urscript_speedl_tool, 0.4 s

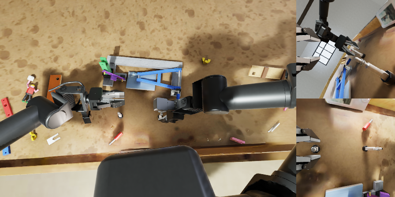R 65 796 175, -48 87 0, 0 0 100, 32. L -109 673 217, 99 12 5, -10 51 86, 38. Camera 848, 0 95 31, 100 0 0

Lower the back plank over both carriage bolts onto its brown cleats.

speedl(in_tool([0.017, 0.005, -0.133, 0.00, 0.00, 0.00]), a=5) # right
rq_move(178) # right
speedl(in_tool([0.000, 0.000, 0.000, 0.00, 0.00, 0.00]), a=5) # left
rq_move(162) # left
